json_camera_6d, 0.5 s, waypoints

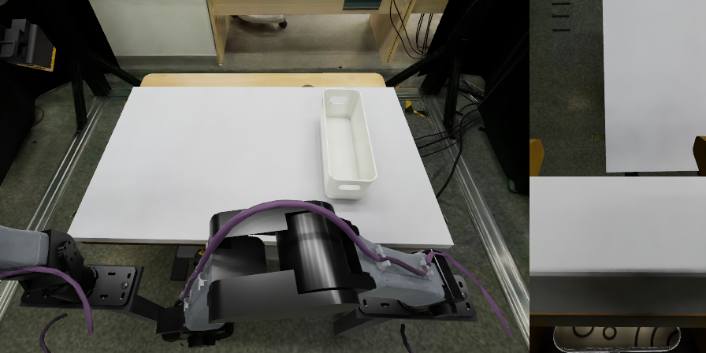R -73 170 626, 4 -46 89, 100 0 -4, 92. L -396 -181 435, 4 14 99, 100 0 -4, 92. Camera 625, -2 -56 -83
{"right": {"position": [-0.073, 0.170, 0.626], "rotation": [-0.018, -0.889, -0.457, 0.999, 0.002, -0.043], "gripper": 0.092}, "left": {"position": [-0.396, -0.181, 0.435], "rotation": [0.009, -0.991, 0.137, 0.999, 0.004, -0.040], "gripper": 0.092}}

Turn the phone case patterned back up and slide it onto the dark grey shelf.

{"right": {"position": [-0.065, 0.192, 0.547], "rotation": [-0.079, -0.937, -0.340, 0.996, -0.085, 0.005], "gripper": 0.093}, "left": {"position": [-0.396, -0.181, 0.435], "rotation": [0.010, -0.991, 0.136, 0.999, 0.005, -0.040], "gripper": 0.093}}
